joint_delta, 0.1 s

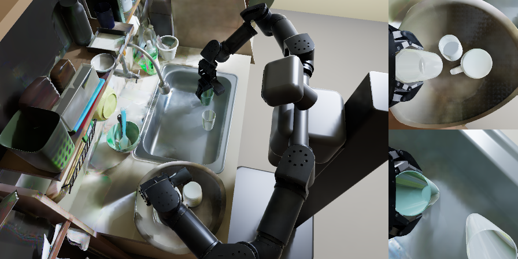R joints -75 -68 112 -95 20 -12 53, 375 -368 75, 0 0 -100, 69 72 0, 85. L joints -72 72 -80 -105 -10 -10 -86, 416 343 258, -3 4 -100, -72 70 5, 70. Camera 237 624 1336, 11 -51 -85, -98 -21 0

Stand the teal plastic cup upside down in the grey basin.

R486485493482496498516483 L507497490505490503516485
